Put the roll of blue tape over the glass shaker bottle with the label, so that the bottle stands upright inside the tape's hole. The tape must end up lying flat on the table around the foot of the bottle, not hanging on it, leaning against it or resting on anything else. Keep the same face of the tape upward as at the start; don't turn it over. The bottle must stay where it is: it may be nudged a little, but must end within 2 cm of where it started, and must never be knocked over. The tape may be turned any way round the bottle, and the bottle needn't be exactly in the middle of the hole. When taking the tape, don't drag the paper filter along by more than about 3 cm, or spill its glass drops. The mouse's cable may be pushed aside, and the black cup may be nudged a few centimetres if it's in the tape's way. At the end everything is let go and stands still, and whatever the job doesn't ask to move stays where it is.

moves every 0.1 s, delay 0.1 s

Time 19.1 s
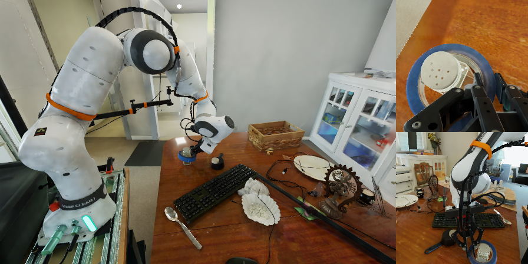C527 R490639453450576541581524554020e460499380

R501512507504500500490
R501512507503500501490
R501512508503501501490
R501511508503501501490
R501511507503501500490
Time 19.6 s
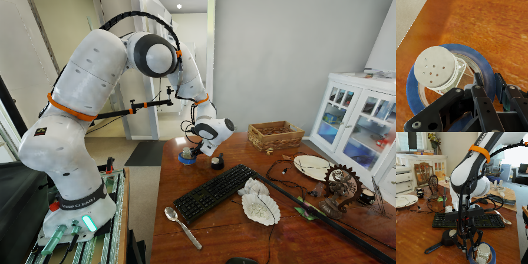C527 R490642453450576541581524554020e462501381

R500511507504501500490
R500509506504500500490
R500508506504500501490
R500506506503500501490
R501505506503501501490
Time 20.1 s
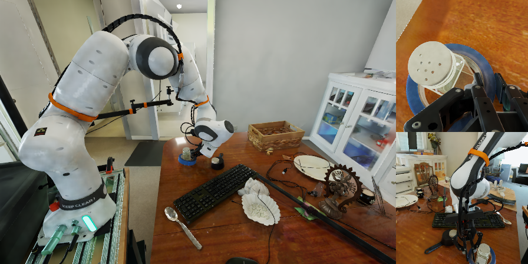C527 R490645453450576541581524554020e463503381

R501504506503501501490
R500504506503501501490
R500504506503501501490
R500503505503500500490
R500503504
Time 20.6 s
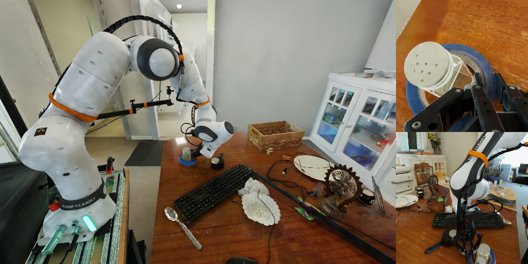C527 R490645454450575542581524554020e463503382

R501501502
hold
hold
hold
R500499499500500500514
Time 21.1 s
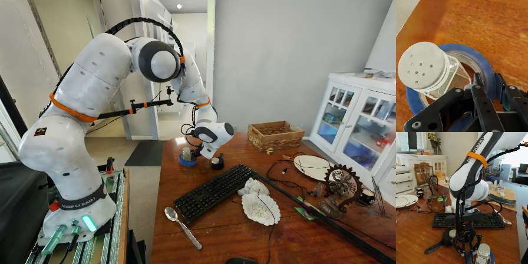C527 R490646455450575544581523554020e464504382

R499499499500500500508
R499499499500500500508
hold
hold
hold
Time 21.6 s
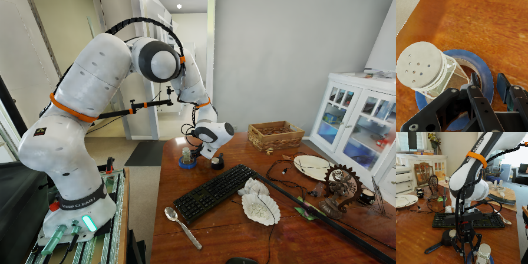C527 R491646455450575544581522554028e464504381

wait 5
R500498498
R501497498
R503494496
R505491494
R509483491
R511475487
R514464482
R517455477
R519448472498498501500
